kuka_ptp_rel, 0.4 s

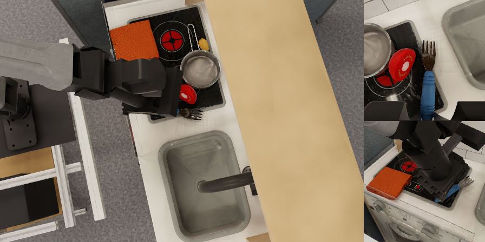R joints -12 89 48 -20 4 9, 310 -71 33, 45 -17 -88, -37 -93 -1, 18. Camera 350 -251 793, 4 16 -99, 97 -23 0

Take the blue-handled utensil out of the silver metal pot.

PTP_REL {A1 -0.04, A2 -0.20, A3 0.02, A4 -0.12, A5 -0.04, A6 -0.03}
GRIP(0.0)
